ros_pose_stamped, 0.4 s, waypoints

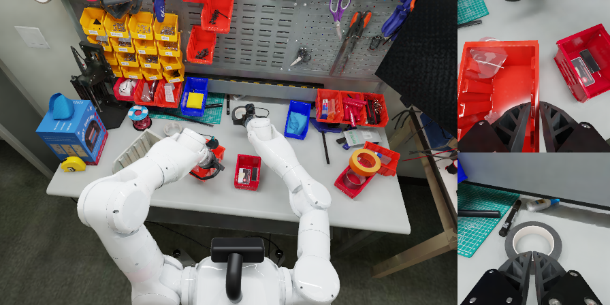R 776 -63 82, 79 14 -60, 17 -98 0, 0. L 472 80 135, 37 -19 -91, -52 -85 -3, 10. Camera -100 27 1089, 55 -1 -84, 0 -100 1
right_pose: {position: {x: 0.7758, y: -0.0627, z: 0.0817}, orientation: {x: -0.891, y: -0.078, z: -0.445, w: 0.038}}
right_gripper: {position: 0.0000}
left_pose: {position: {x: 0.4717, y: 0.0805, z: 0.1346}, orientation: {x: 0.939, y: -0.270, z: 0.208, w: 0.044}}
left_gripper: {position: 0.0098}

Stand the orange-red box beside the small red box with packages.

right_pose: {position: {x: 0.7756, y: -0.0625, z: 0.0818}, orientation: {x: -0.891, y: -0.078, z: -0.445, w: 0.038}}
left_pose: {position: {x: 0.4682, y: 0.0817, z: 0.1037}, orientation: {x: 0.939, y: -0.274, z: 0.205, w: 0.039}}
left_gripper: {position: 0.0000}
